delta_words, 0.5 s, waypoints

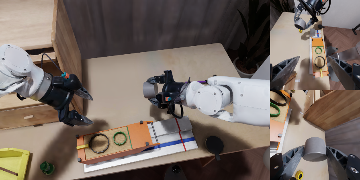R 61 618 403, -66 61 45, -13 -67 73, 60. L -144 556 286, 60 80 0, 16 -12 -98, 83. Camera 817, 0 84 55, 100 0 0

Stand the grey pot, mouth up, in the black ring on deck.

R left 55 up 59 near 40 tipaway 4 cw 1 tipleft 35 close 41 L right 13 up 48 away 23 tipright 17 open 1
